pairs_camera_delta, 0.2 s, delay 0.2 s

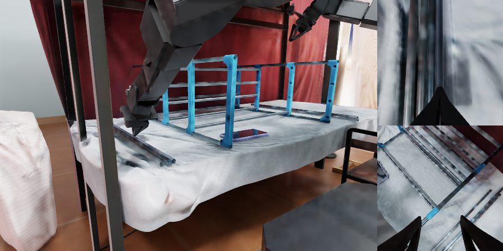R 487 -408 1051, -56 79 26, 14 -23 96, 53. L -175 23 732, -33 71 62, 82 -10 56, 0. Camera 210, -1 -97 -22

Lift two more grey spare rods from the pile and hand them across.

R: position x=+0 y=+3 z=+0 rotation rx=-0.2 ry=+0.4 rz=+0.0 grip=+1 | L: position x=+9 y=-27 z=-15 rotation rx=-1.0 ry=+1.0 rz=-2.1
